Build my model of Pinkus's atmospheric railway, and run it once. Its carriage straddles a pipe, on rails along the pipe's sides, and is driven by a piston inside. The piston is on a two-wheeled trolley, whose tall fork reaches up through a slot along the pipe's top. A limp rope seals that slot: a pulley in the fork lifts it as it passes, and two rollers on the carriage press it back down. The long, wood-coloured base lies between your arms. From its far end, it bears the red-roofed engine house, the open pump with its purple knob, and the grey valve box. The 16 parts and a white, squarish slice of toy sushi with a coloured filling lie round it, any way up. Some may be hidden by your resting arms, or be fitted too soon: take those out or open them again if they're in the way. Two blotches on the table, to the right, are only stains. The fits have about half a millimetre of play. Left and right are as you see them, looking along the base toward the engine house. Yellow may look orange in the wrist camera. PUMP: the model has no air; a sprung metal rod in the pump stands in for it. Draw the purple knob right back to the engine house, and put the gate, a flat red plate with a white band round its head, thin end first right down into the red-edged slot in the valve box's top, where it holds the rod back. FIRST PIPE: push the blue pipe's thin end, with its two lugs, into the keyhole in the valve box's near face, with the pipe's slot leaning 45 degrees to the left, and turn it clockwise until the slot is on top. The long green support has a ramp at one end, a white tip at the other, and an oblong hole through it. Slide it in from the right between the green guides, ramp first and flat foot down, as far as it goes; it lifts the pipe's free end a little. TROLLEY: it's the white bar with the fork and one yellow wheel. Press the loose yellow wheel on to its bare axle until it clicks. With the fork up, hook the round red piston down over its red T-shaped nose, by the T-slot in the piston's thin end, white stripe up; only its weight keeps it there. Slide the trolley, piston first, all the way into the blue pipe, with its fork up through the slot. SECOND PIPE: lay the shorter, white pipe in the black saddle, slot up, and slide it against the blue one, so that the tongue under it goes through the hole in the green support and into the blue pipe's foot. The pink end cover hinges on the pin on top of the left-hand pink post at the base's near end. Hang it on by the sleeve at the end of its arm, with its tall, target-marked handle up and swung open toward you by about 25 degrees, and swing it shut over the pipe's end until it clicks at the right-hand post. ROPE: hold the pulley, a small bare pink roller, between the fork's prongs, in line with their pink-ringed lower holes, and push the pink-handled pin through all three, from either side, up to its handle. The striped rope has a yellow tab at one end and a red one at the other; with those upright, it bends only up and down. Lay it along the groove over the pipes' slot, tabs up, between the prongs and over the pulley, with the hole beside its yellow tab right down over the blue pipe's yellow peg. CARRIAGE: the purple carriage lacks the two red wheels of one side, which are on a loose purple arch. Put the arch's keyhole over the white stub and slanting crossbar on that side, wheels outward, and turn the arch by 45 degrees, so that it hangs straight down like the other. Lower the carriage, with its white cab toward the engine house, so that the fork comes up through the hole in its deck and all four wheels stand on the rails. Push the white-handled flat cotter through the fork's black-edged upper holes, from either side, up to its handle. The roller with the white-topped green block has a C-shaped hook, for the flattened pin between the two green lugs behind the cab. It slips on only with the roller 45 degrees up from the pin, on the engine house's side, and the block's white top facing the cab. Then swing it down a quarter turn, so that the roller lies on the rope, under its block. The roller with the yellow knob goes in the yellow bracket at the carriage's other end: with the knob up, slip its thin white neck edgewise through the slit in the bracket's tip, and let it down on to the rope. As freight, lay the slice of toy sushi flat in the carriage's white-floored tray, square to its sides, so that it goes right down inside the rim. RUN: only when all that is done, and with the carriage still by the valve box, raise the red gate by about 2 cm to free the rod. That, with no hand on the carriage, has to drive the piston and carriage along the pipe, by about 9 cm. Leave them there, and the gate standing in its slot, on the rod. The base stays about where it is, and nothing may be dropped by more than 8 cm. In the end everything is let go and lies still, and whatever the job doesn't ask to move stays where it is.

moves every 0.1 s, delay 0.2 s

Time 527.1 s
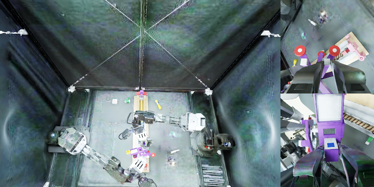C563 R510753286518571432483571569022 L508753264544585529556449566012

hold
hold
hold
hold
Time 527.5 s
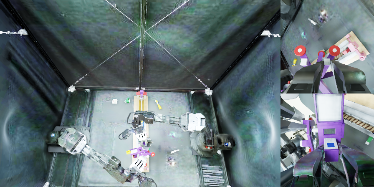C563 R510753286518571432483571569022 L508754264543585529555449566012

L501500501
L501500502500499499490
hold
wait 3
L500499499
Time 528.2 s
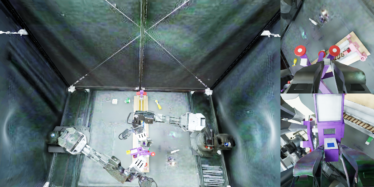C563 R510753286518571432483571569022 L508754265544585530554449566012

hold
L500500500
L499501501
L499502503
L499503503
L500503504
L500504503
L500503502
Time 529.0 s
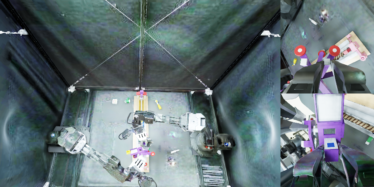C563 R510753286518571432483571569022 L508754265544585529554449566012

hold
hold
L500502502
hold
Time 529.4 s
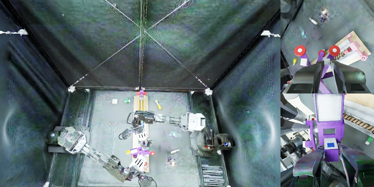C563 R510753286518571432483571569022 L508755266544585529554449566012

L500502501
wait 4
L500502502
L499503503
L499504504
L499503502
L499502502
L499502501
hold
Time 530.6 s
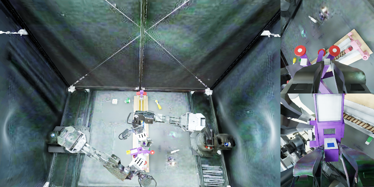C563 R510753286518571432483570569022 L508756267544585530554449566012

hold
L500501501
hold
hold
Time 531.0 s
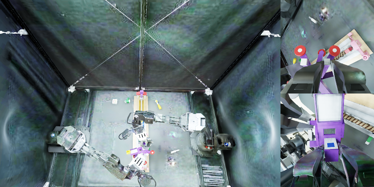C563 R510753286518571432483570569022 L508756267544585529554448566012

L500502501
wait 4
L498500500499505504490
L496501500498509509490
L496500500497512512490
L496499499496512513490
R500500497 L497498499496512512490
L496500499496512512490
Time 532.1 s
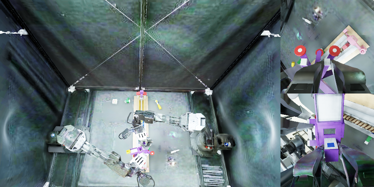C563 R510753286518571432483570569022 L506756268538589523566456560012

L497500499497512512490
L497500500497512513490
L497499500497513513490
L497500501497513513490
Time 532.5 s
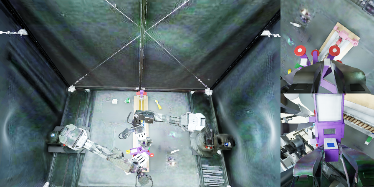C563 R510753286518571432483571569022 L504756268528595514581469551012

L497499501497512513490
L498499501497512513490
L498498501496513513490
L498499502496513513490
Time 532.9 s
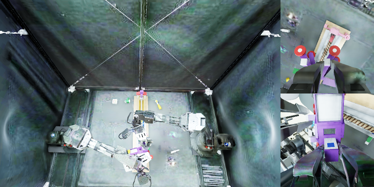C563 R510753286518571432483571569022 L503755268514599508591484538012

L499499502498508508490
L500500502499503504490
hold
hold
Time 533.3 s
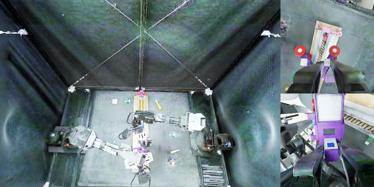C563 R510753286518571432483570569022 L501754268502600503596497526012

hold
hold
L501500501
L501501501
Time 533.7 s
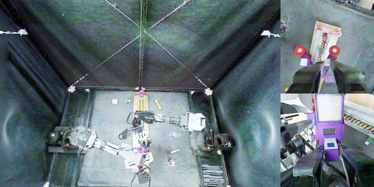C563 R510753286518571432483570569022 L501754268502600503597498526012

L502501502
hold
hold
hold
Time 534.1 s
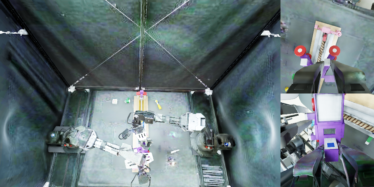C563 R510753286518571432483570569022 L502754268501600503597498526012

hold
L500500501500500500514
L500500499500500500510
L500499500501500500508
R500500503 L498498496
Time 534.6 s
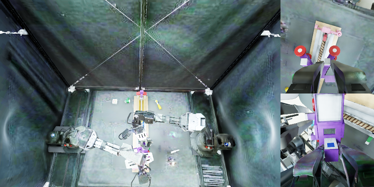C563 R510753286518571432483571569022 L502755268501600503597498526017

R500501503 L498491496
R500500503 L498485495
R499501502 L499473494
R500501502 L498465493
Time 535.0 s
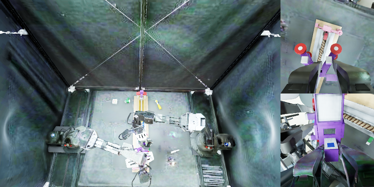C563 R510753285518571432483571569022 L502754269500600504596499527021

R500500502 L498474492
R499501503 L497485490
R500501503 L498493490499502499500
R500500502 L497495490499503499500
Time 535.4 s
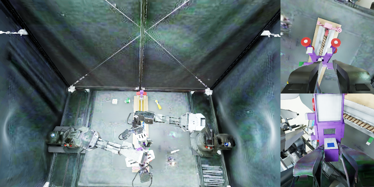C563 R510753285519571432483571568022 L502746270500600505596499528021

L497495491499503499500
L497496491
L498496491
L498497493
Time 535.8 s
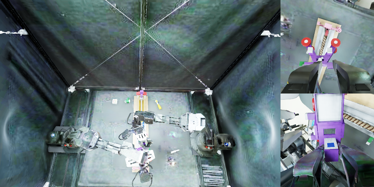C563 R510753285519571432483571569022 L502746270500600505596499527021

L498497496
L499498499
L500498500
L499498500
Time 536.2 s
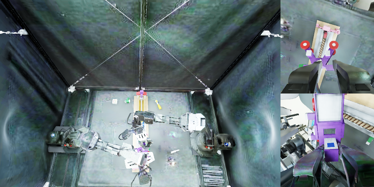C563 R510753285519571432483571569022 L502746268500600504597499526021

L500498500
L500498500
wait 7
R502499505502494504490
R504498511505487507490
R505495515507483510490
R505493516508482510490
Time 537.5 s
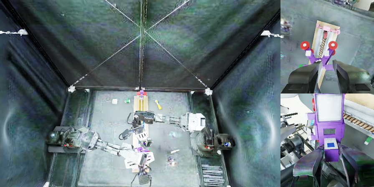C563 R511753287520572434479569569022 L502745268501600504597498526021

R505493516508482511490
R504492515508482511490
R505490515509481511490
R505489514509481511490
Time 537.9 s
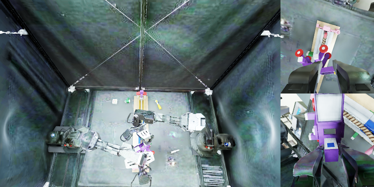C563 R513753293524580444457560567022 L502745268501600504597498526021

R505489514508481511490
R505490513508481511490
R504490514509481512490
R505490513509482512490
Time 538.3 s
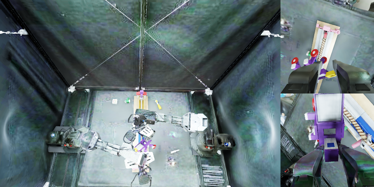C563 R515751299525587457435548560022 L502745268501600504597498526021

R506492513508482511490
R506494513508483509490
R505496508506488506490
R504497507506489505490
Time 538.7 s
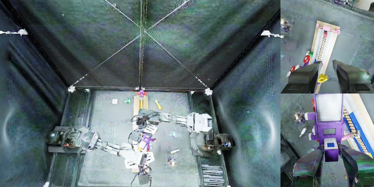C563 R516748304520594471417532546022 L502745268501600504597498526021

R505497508506488506490
R505497508506489506490
R504497507505489506490
R504497507505490505490
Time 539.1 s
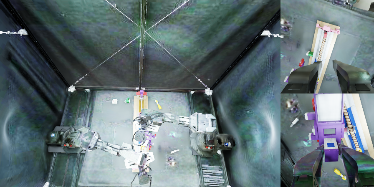C563 R518747308516597480409523536022 L502745268501600504597498526021

R503497507505490505490
R503498506504491504490
R503499505504492504490
R503498505504493504490
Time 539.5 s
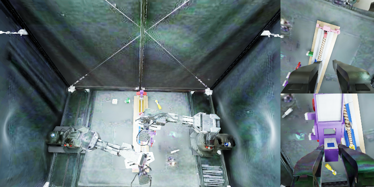C563 R519746311512598486404515525022 L502745268501600504597498526021

R503498505504494503490
R503499504503494502490
R502499504503494503490
R502499504503494503490
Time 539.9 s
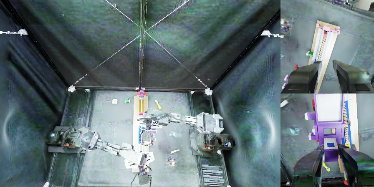C563 R519745313508599490402509517022 L502745268501600504597498526021

R503499505504495503490
R503500505504495502490
R503500505503494502490
R502500505503494502490
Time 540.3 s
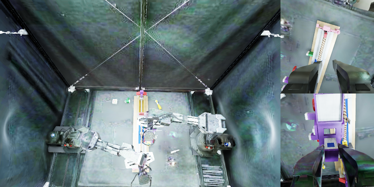C563 R520744314504600494401505511022 L502745268501600504597498526021

R503500505503494503490
R503500505503494503490
R502501505503496502490
R501502504
